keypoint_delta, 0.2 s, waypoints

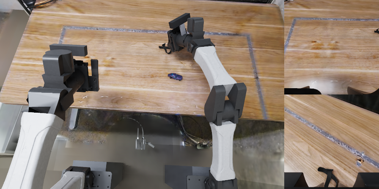R 157 728 553, -45 59 67, 83 -1 56, 28. L -190 570 275, 4 69 73, 100 0 -5, 74. Camera 797, 1 93 36, 100 -2 0

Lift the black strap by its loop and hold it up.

R486526507504506496497508491 L500500500
